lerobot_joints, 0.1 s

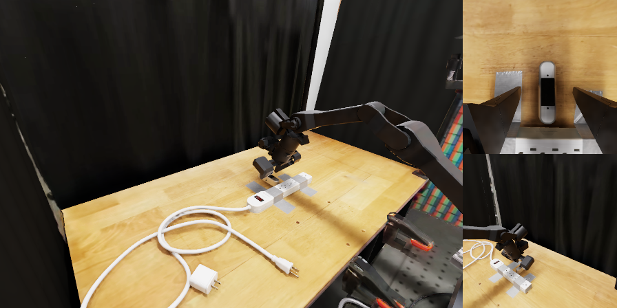R joints -3 148 125 -43 -1 -3, 590 -31 36, 41 0 -91, 0 -100 0, 71. Camera 135 536 460, 69 -58 -44, -63 -77 3
{"j1.pos": -3.4, "j2.pos": 148.0, "j3.pos": 125.2, "j4.pos": -43.0, "j5.pos": -1.4, "j6.pos": -3.1, "grip.pos": 83}

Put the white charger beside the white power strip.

{"j1.pos": -3.4, "j2.pos": 146.6, "j3.pos": 125.8, "j4.pos": -45.0, "j5.pos": -1.4, "j6.pos": -3.2, "grip.pos": 83}
